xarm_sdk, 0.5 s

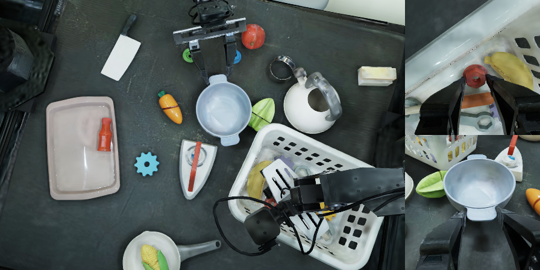R -73 -3 53, 84 40 -36, 43 -90 0, 39. L 160 174 42, 18 -17 -97, -68 -74 1, 26. Camera 171 14 753, -16 -3 -99, -23 97 1
right.set_servo_cartesian([-73.5, -2.6, 53.3, -179.5, -68.6, 24.9])
right.set_gripper_position(550)
left.set_servo_cartesian([160.1, 173.9, 42.0, 179.5, -14.3, -42.4])
left.set_gripper_position(371)

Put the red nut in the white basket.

right.set_servo_cartesian([-73.5, -2.6, 53.2, -179.5, -68.6, 24.9])
right.set_gripper_position(491)
left.set_servo_cartesian([159.1, 176.2, 39.7, 179.7, -14.0, -42.4])
left.set_gripper_position(355)
